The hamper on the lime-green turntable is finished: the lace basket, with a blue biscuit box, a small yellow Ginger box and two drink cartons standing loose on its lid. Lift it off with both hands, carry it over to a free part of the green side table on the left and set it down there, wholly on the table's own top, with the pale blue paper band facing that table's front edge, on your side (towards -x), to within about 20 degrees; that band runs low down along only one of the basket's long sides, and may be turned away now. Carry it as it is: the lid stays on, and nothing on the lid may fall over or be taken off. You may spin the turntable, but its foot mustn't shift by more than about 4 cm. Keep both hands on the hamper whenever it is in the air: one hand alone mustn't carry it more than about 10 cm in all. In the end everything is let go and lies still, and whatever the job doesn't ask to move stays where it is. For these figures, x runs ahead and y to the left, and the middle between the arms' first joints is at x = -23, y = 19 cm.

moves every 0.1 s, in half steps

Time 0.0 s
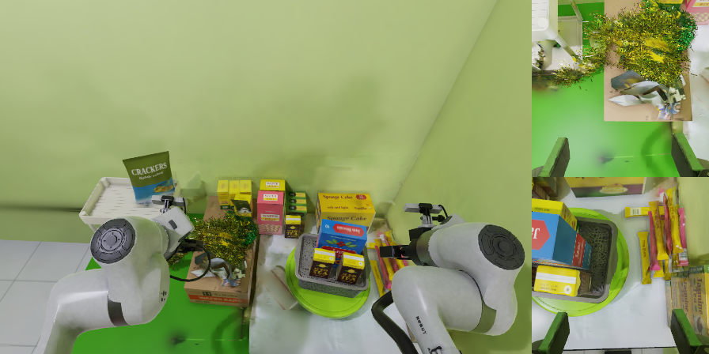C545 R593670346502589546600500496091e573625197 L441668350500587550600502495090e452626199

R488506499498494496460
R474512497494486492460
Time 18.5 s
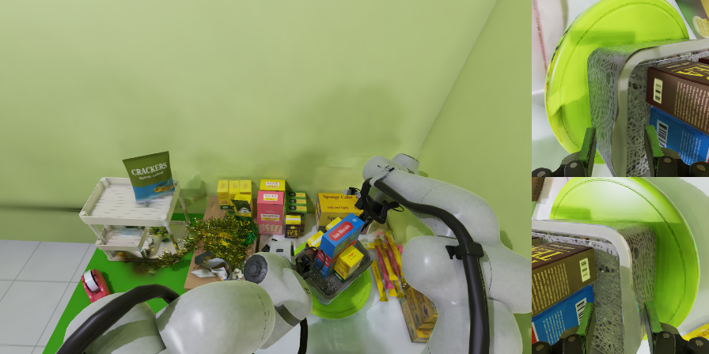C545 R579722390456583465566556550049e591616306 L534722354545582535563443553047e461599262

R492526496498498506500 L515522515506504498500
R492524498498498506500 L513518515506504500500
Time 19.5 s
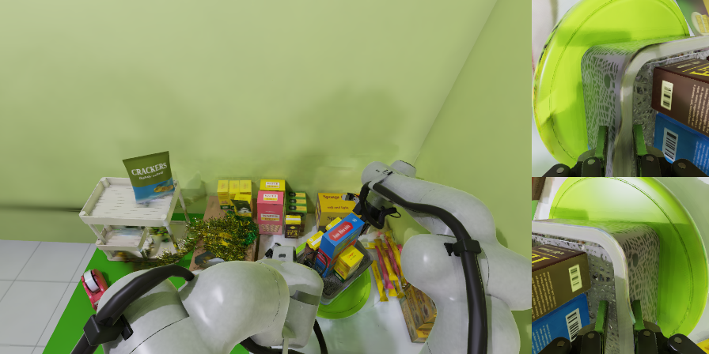C545 R578727389453580464564559549021e592618308 L537727355548580537562440551023e466600271

R498504504500498502476 L495498510504504502474
R494506498498498502483 L496502508502502500479
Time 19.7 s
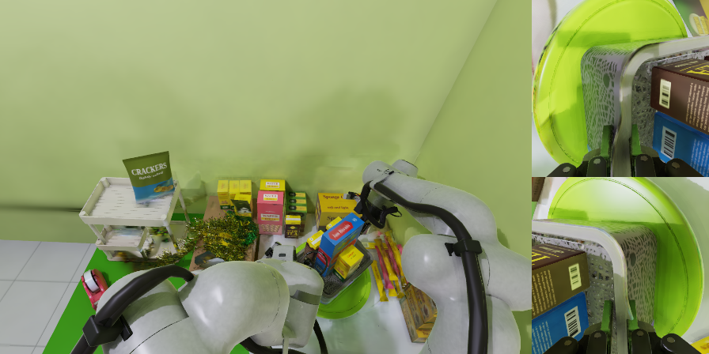C545 R579727389453581464564559549016e592618308 L537727355547580537562440550018e466600271

R492508496496498502485 L498504506502502500482
R492508496496498502485 L498504506500502500482
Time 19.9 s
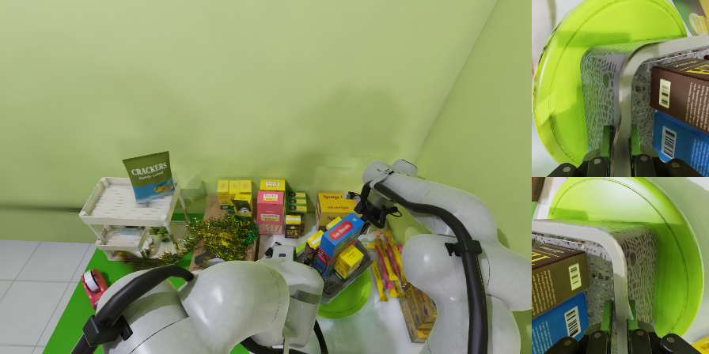C545 R579727389453581464564559550016e592618308 L537727355547580537562440550018e466600271

R492508496496498502485 L498504506500502500482
R492508496 L498504506
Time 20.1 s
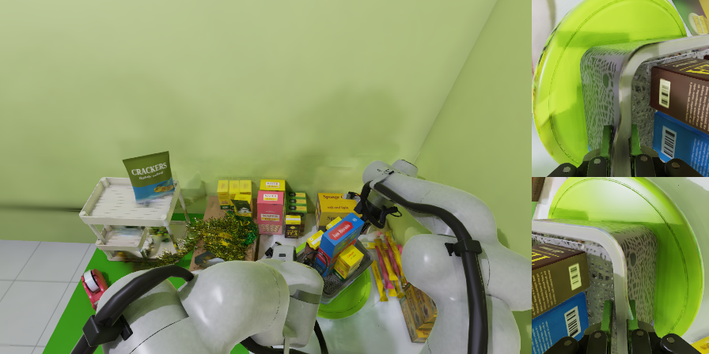C545 R579727389453581464564559550016e592618308 L537727355547580538562440550018e466600271

R492508496 L498504506
R492508496 L498504506
R492508496 L498504506
R492508496 L498504506
R492508496 L498504506
R492508496 L498504506
R490508495 L498504506
R490508495 L498504506
R490508495 L498504506
R490508495 L498504506
R490508495 L498504506
R492508496 L498504506
R490508495 L498504506
R490508495 L498504506
R492508496 L498504506
R490508495 L498504506
R492498496 L498494506
R492488496 L498484506
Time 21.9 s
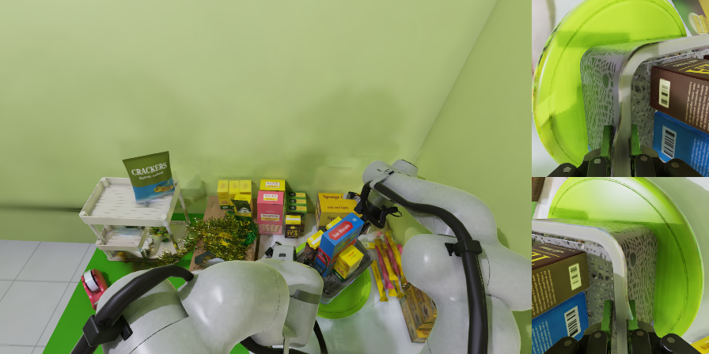C545 R579727389453581464564559550016e592618308 L537727355547580537563440549018e466600271

R490470495 L498464506
R490450495 L500446502
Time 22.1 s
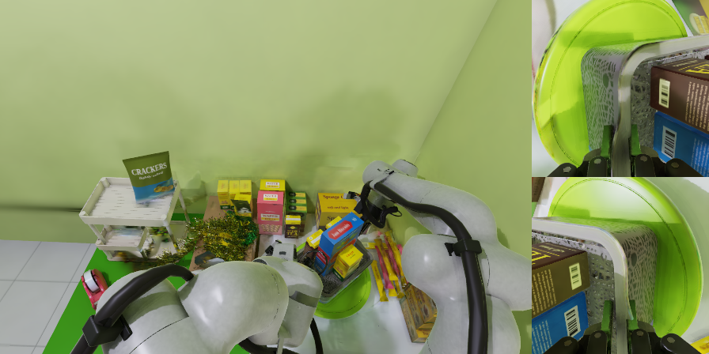C545 R579727390453581464564559550016e592618308 L536727356546581536565441549018e466600271

R490430493 L502426498
R490410491 L504406494500496494490
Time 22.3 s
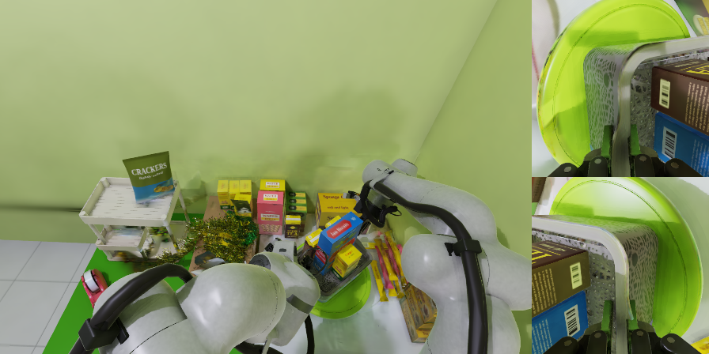C545 R578726390453581464563559550016e592618308 L535726357545582535566443549017e465600270

R492402492 L509396490503496490490
R495400488 L511394489505496490490
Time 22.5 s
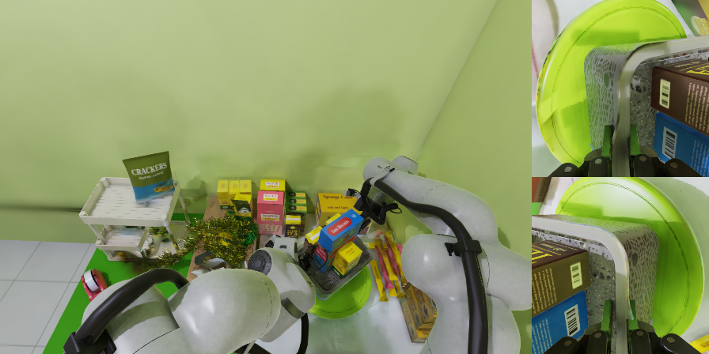C545 R578723390453580464563560550016e592617307 L535723357544583534566444550016e463599267

R495412486 L511408487505496488490
R497426486 L509422488507496490490
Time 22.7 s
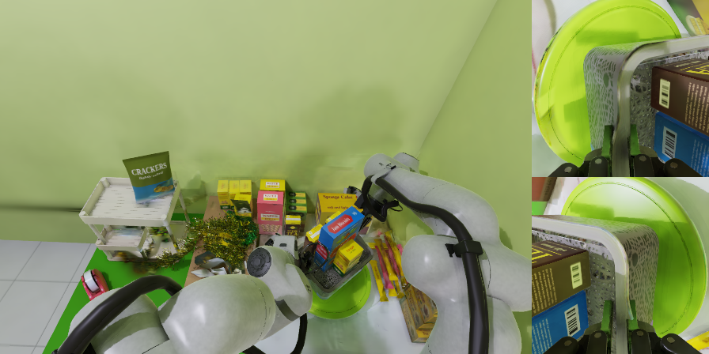C545 R578720390453580463562560550016e592617307 L535720357545583534566444550016e462599264

R497440486 L509434490507496490490
R499446488 L510440493506498492490
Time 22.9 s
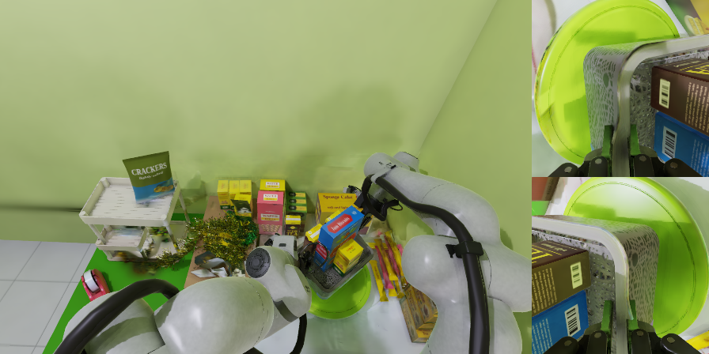C545 R577719390453580463562560550016e591617307 L535720357545582535565443550016e461599263

R501448488 L512442495506498492490
R501448488 L512442495506498492490
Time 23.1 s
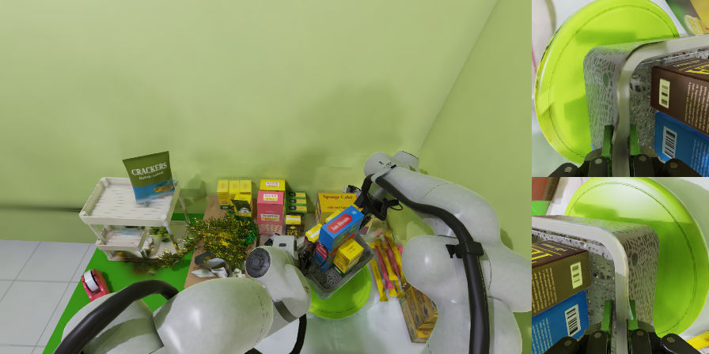C545 R577718390453580463562560550016e591616306 L535719356545582535565443550016e460599262

R501452488 L512444495506498492490
R501462488 L510452497504498492490
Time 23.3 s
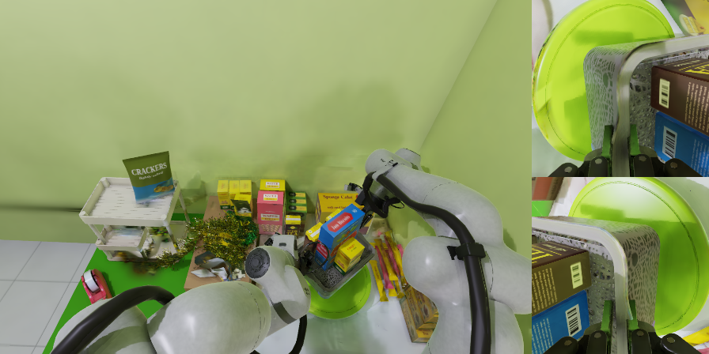C545 R578715390453580463563560550016e591615305 L536716356546581535564442550016e459599260

R501478490 L508464498504498494490
R498494494 L506476502
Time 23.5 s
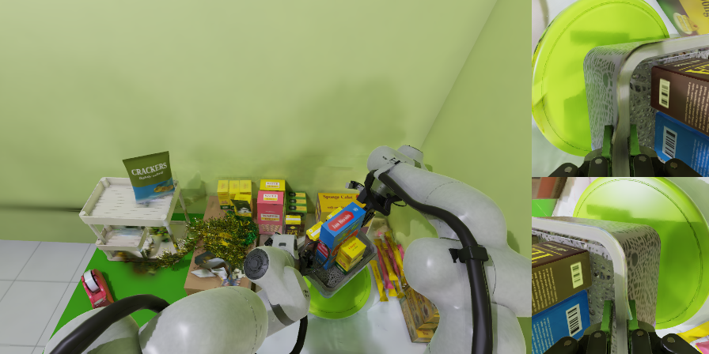C545 R578711389453580463563560550016e590614304 L536714355547580536564441549016e458599257

R496508498 L506486506
R496514500 L503492510
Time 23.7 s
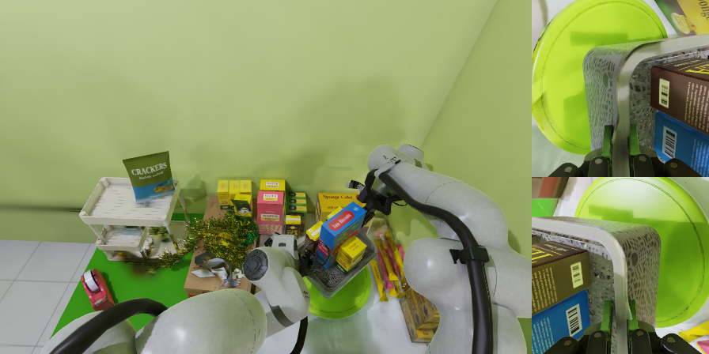C545 R578711389453580463563560549016e590614303 L536713355547580536563440549016e457599256

R498516502 L505494510
R498516502 L505494510
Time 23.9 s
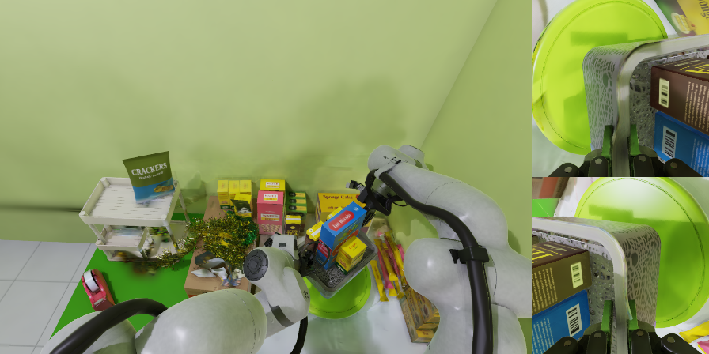C545 R578711388453580463563560549016e590614304 L536713355547580536563440549016e457599256

R498514502 L505494510
R496512502 L505494510
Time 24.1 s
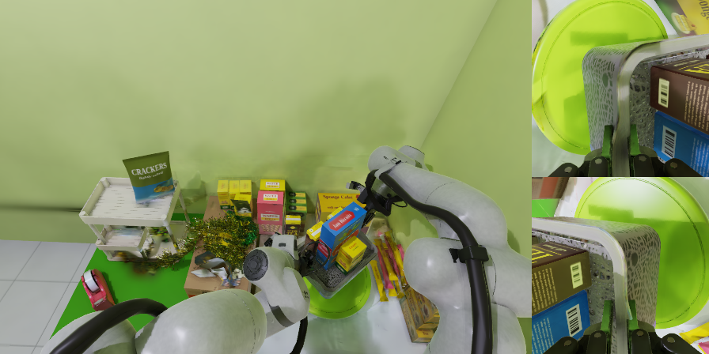C545 R578712388453580462563561549016e591614304 L536713355547580536563440549016e457599256

R496510502 L505494512
R496506502 L505494510
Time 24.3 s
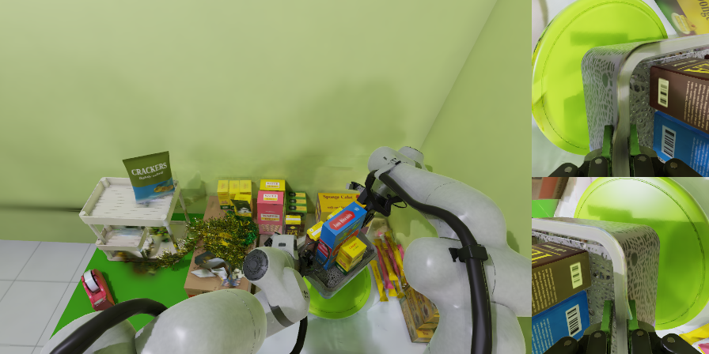C545 R578713389452579462563561548016e591615304 L536713355547580537563440549016e457599256

R498504502 L505494510
L505494510
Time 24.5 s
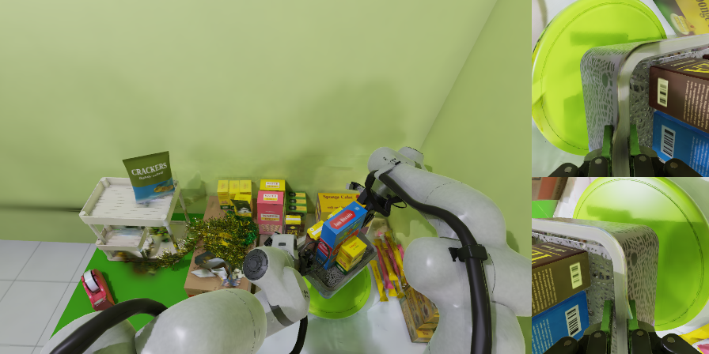C545 R578713389452580463563561548016e591615304 L536713355547580537563440549016e457599256

L506496508
R496498498 L506498506
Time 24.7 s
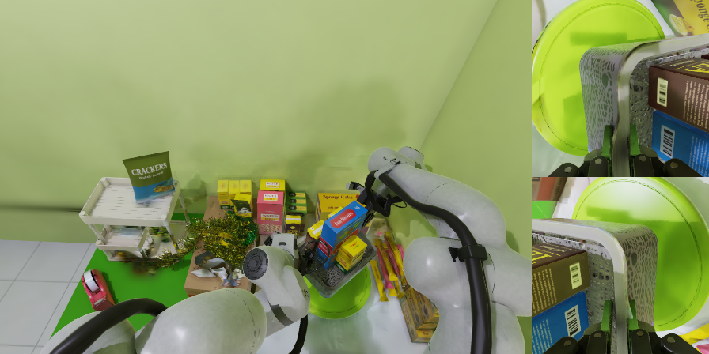C545 R578713389452580463563560548016e591615304 L536712355547580537563440549016e457599256

R496498496 L504500504
R496498496 L504500504
R496498496 L504500504
R496498496 L504500504
R496498496 L504500504
R496498496 L504502504
R496498496 L504502502
R496498494 L504502502
R496498494 L504502502
R496498494 L504502502
R490490495500502500490 L492492504500502500490
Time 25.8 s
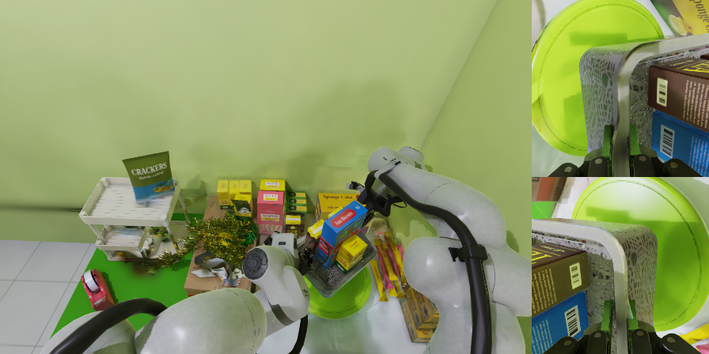C545 R578713389452580463563560549016e591615304 L536712356547580537563440549016e457599256

R484482495500506500490 L478482503500506500490
R467464488500510500490 L454464504500510500490
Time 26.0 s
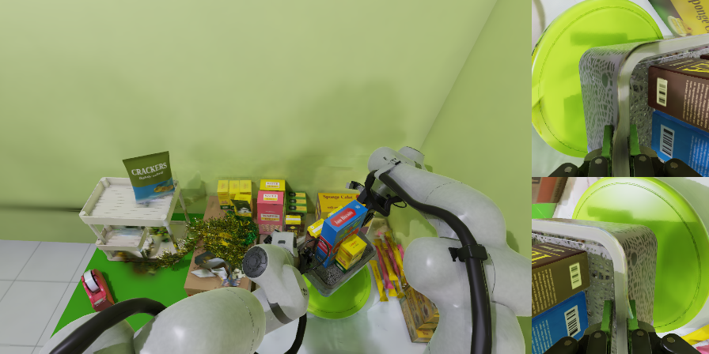C545 R578713390452580464564560548016e591615304 L535711357547580537564440548016e457599256

R449448477500516500490 L434450499500514498490
R430432460500520498490 L408438489500520498490
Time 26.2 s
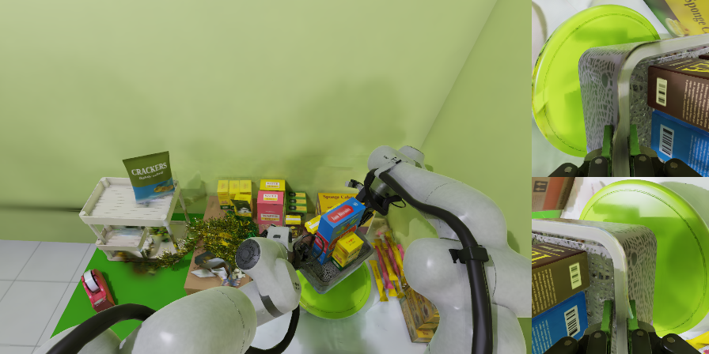C545 R575710390450579466565561545016e590613303 L531708359548580535566440546016e455599252

R417422444500522498490 L393432476498522498490
R413424431500524496490 L392438466500524498490
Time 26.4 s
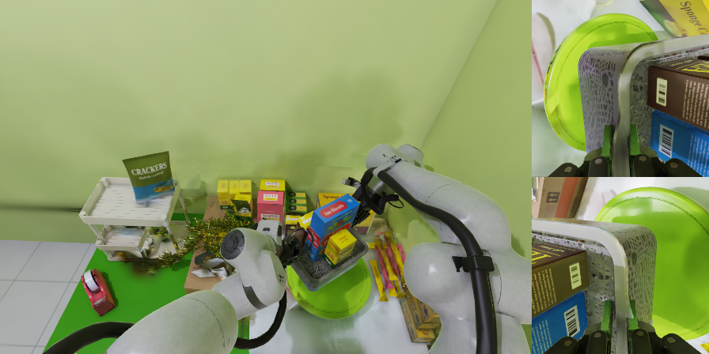C545 R569706388448579468567561542016e587610298 L523703359550580532568440543016e451600245

R418430426500522496490 L396446459500524498490
R432444428500520496490 L414462457500522498490
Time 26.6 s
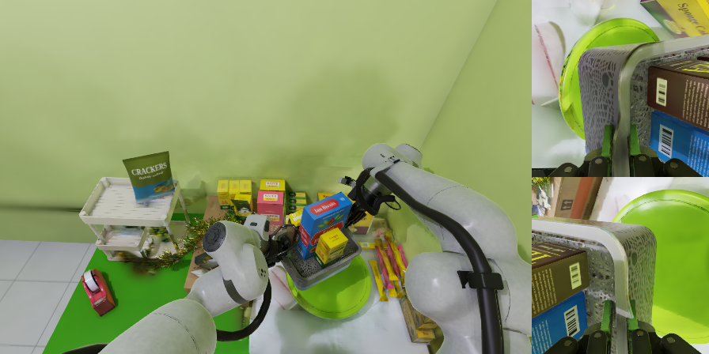C545 R562701384446579471569561538016e585607292 L515698358551580530570440539016e447602238

R436452427500520496490 L420470454500522498490
R436456429502520496490 L422476454498522496490
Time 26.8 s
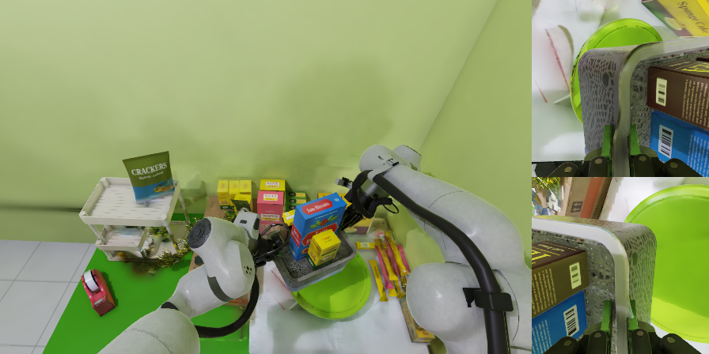C545 R558698380445579473571561535016e582604286 L509695357552580528572441536016e445604232

R437460433502520496490 L426482454498522496490
R433460432502520496490 L424484454498522496490
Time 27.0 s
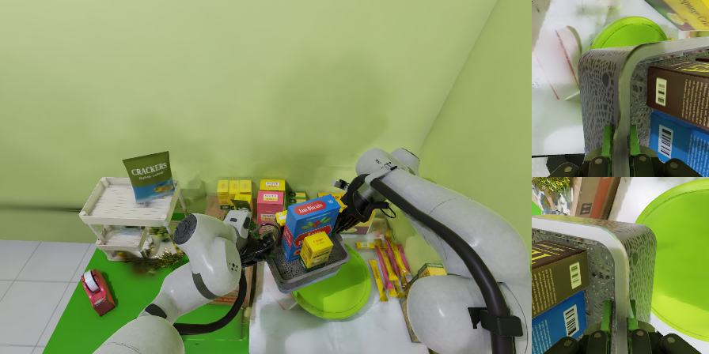C545 R552696376444579475572562531016e579602281 L503692355553581526574441533016e444606228

R433460432504520496490 L424486452498522496490
R433460432504520496490 L425488450498522494490
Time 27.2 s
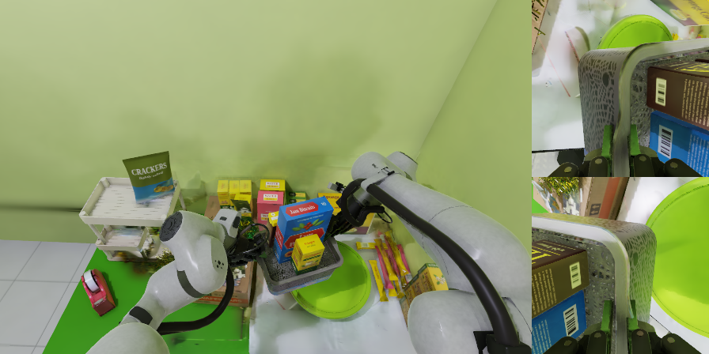C545 R547694371443578476573562528016e577600275 L496690353554581524576441529016e444607224

R431462432504520496490 L427492446496522494490e499526452
R433464432506520494490 L429496444496522494490e502524458
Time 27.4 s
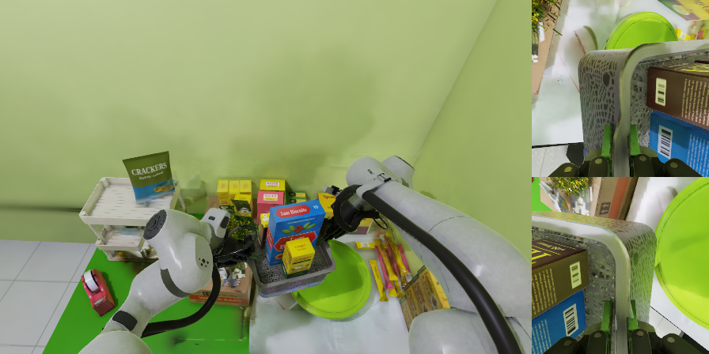C545 R542693368442578478574562525016e575599270 L491688352554581523576441527016e443609221

R433464434506522494490 L429498444496522494490
R456468454508518494490 L454502456496518492490
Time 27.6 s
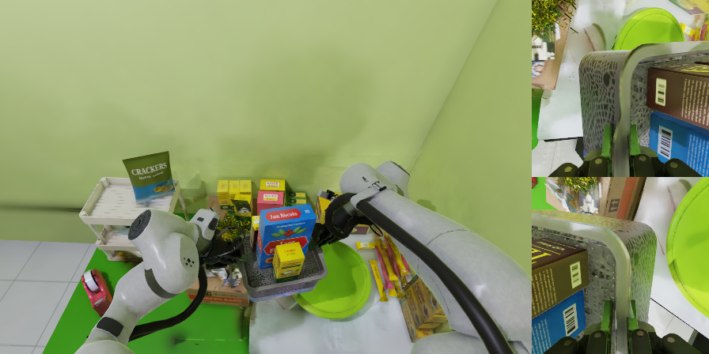C545 R535692361441578480576562521016e572599262 L482687348555581521578442523016e445611217

R456470456508518494490 L458506456494518492490
R456472458508518496490 L456508454494520492490
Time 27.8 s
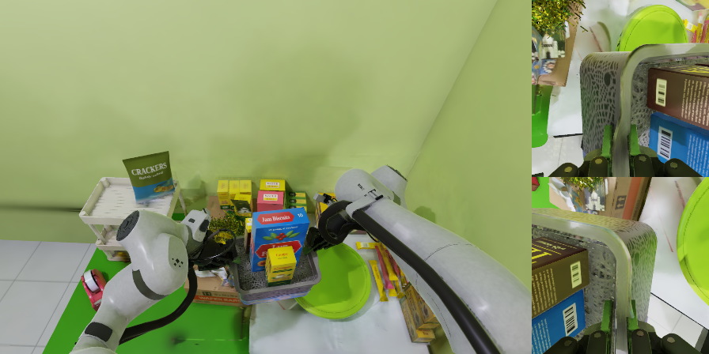C545 R531691357441579481577562519016e570599256 L478686347555581519579442521016e445612216

R444474455508520496490 L447508449494522492490
R458476468510516497490 L460510456494518492490
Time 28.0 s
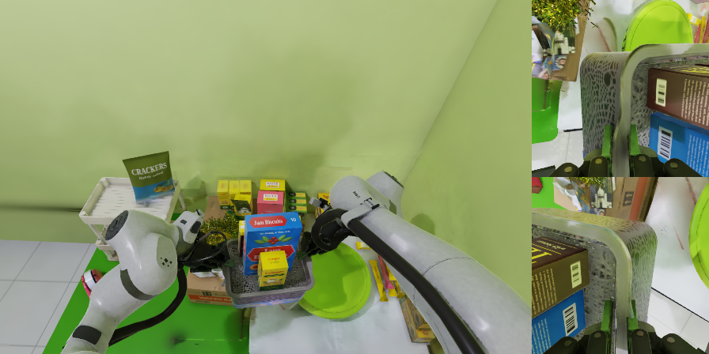C545 R526691353440578483577562516016e569599251 L473686344555582517579442519016e445613215

R456476468510516495490 L458514456495518490490
R456480466510516495490 L458516454495520490490
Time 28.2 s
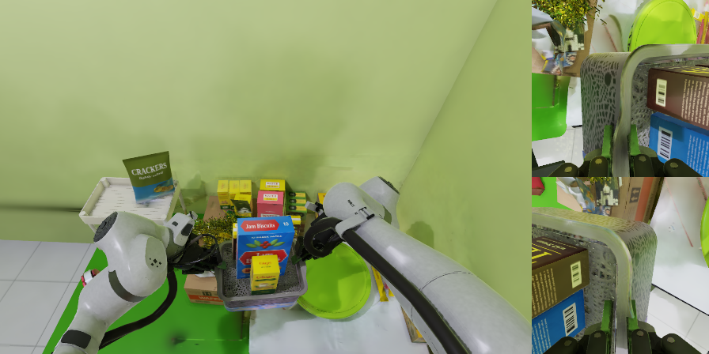C545 R522691349440579484578562514016e568599246 L468686342556582516580442517016e445613214

R446482459510518497490 L449518449495522490490
R461480472510516497490 L464516458495518490490
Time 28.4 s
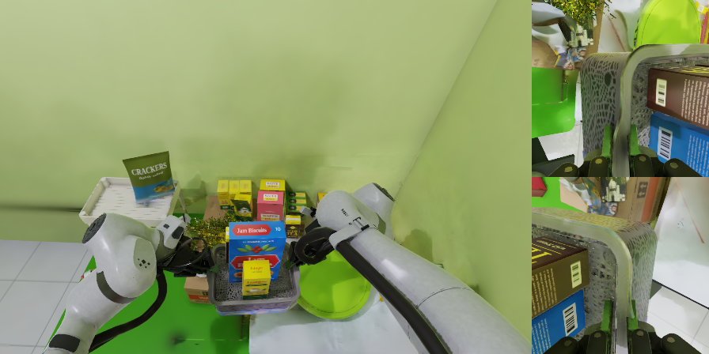C545 R516692345440579486578562511016e567600241 L463687340556582514580442514016e445613214

R459484472510516497490 L462520456495518490490
R457488472512516497490 L460524456495520490490
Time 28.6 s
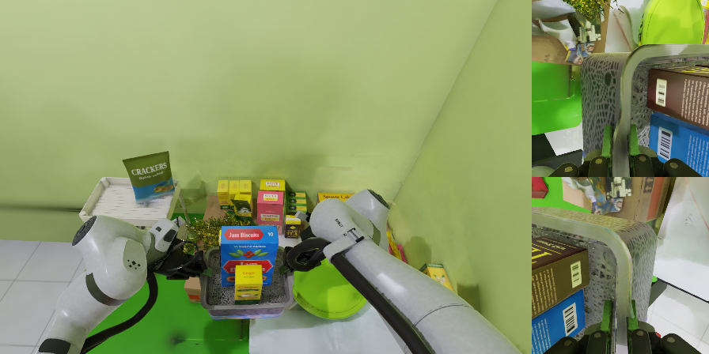C545 R512692342440579487578561509016e566601237 L459687338556582513581442512016e445614213

R446494467512516497490 L448528453495520490490
R461490478512514495490 L464526460495518490490
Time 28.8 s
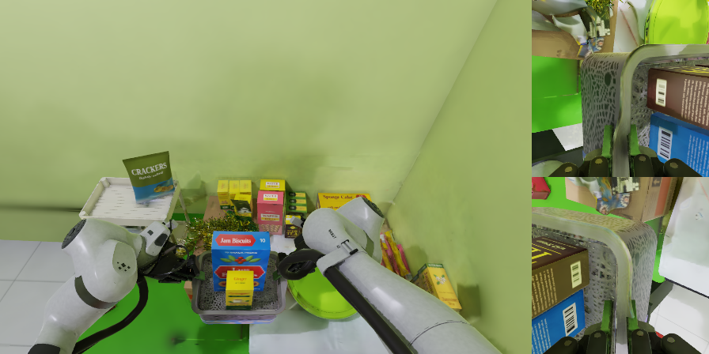C545 R507694338439579489579561507016e566603233 L453689335556582512581443510016e445614213

R461496478512514495490 L464532462495518490490
R459502480512514497490 L462538462493518490490
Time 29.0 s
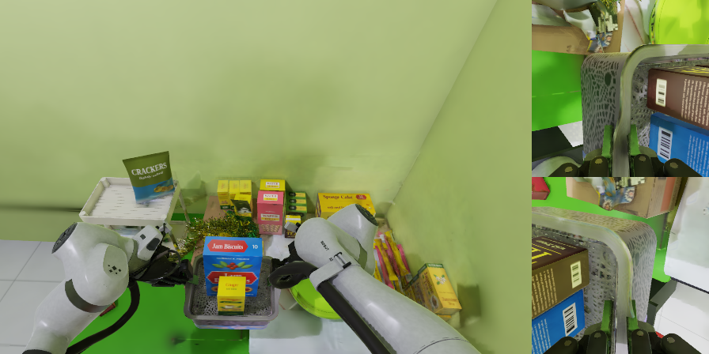C545 R503695334440579490579561506016e566604230 L449690333557582511581443508016e445614213

R449510475510516497490 L452546459493520490490
R465502486510514497490 L466540466493518490490
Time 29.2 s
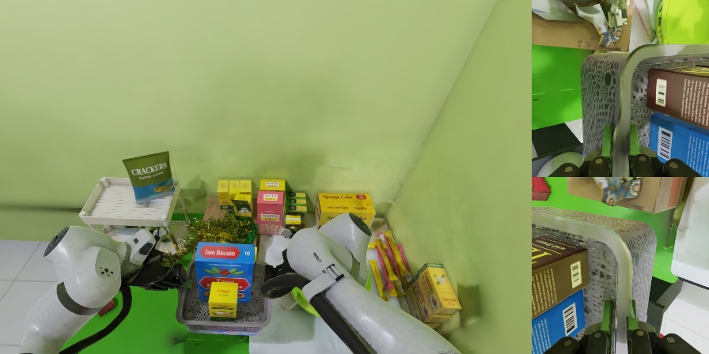C545 R499698331440579491579561504016e566605227 L445693331557582509582443507016e445613214

R464510490510512497490 L466548466493516490490
R462516492512512497490 L466554468493516490490
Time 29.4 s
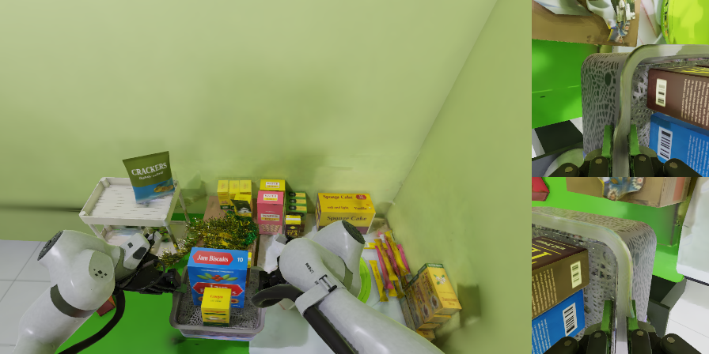C545 R495700328440579492580561502016e566605225 L441695329557582508582443505016e445612215

R455528488512512497490 L456562466493516490490
R468516498512510497490 L470552470493514490490
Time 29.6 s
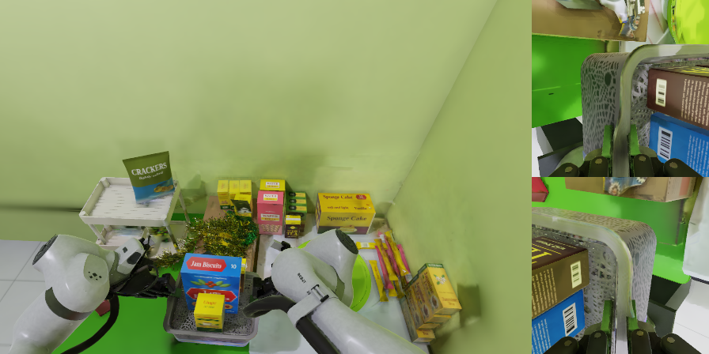C545 R491703325440580494580560500016e566606225 L437699327557582506582443504016e444611217

R470524500512510497490 L471562474493514490490
R470534506512510499490 L471570478495514490490
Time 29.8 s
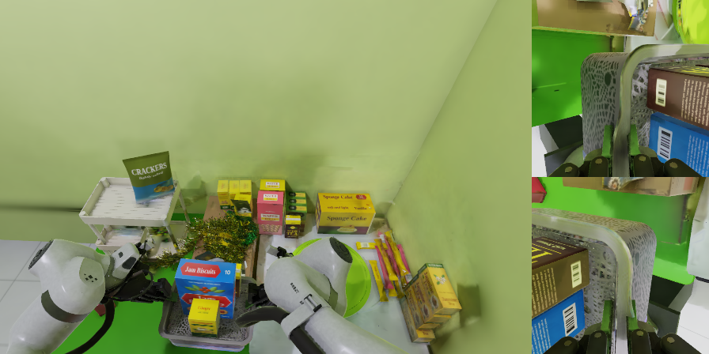C545 R489705324440580495580560500016e566606224 L435701326558581505581442503016e444611218

R462548504510510499490 L463582478494514492490
R462564506510506499490 L463596480494512492490
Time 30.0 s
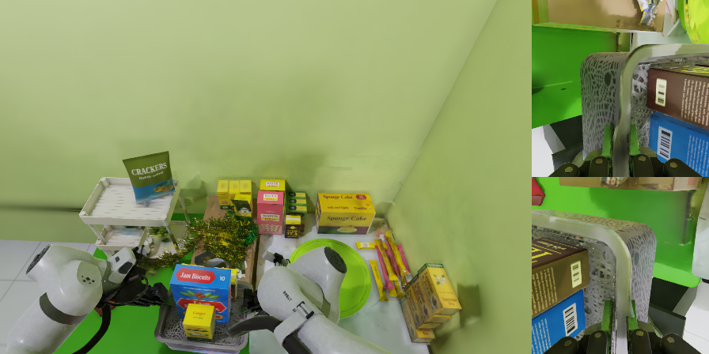C545 R485711321440580497580560497016e565605225 L431706324559581504581441502016e443608222

R463572512510504497490 L467604482494512494490
R471572519510502499490 L473602487496510494490
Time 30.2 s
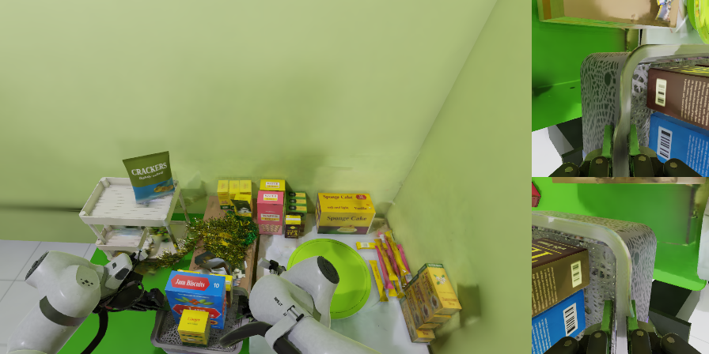C545 R482716319440580498580560496016e564604229 L428713323559581503581441501016e441606227

R477578523508502498490 L478606491496510494490
R480582529508500498490 L482608493496510496490
